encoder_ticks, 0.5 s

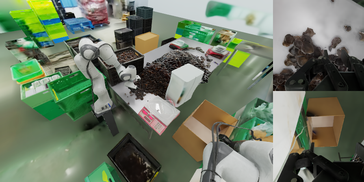R joints 3 -63 9 -160 5 125 7, 345 -440 399, 48 2 -88, 0 100 2, 87. L joints -20 -12 8 -167 2 155 -46, 328 434 88, -1 -1 -100, -52 86 0, 34. Camera -131 -254 994, 40 54 -74, 80 -60 0
2086,1327,2147,228,2101,3476,2125,87,1816,1909,2142,149,2068,3809,1521,34

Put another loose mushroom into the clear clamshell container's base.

2086,1327,2147,228,2101,3476,2125,87,1852,1907,2150,133,2097,3836,1496,34
